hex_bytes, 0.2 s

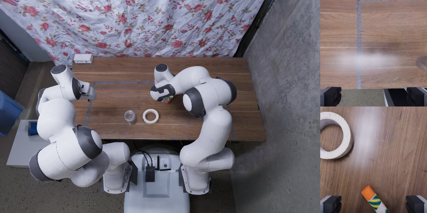R 2 1135 688, 1 100 1, -22 0 98, 75. L -472 970 544, 1 100 -2, 100 -1 -3, 78. Camera 1257, -1 89 46, 100 1 0

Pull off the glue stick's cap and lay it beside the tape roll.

6188618418058154501FA800800800800800800000
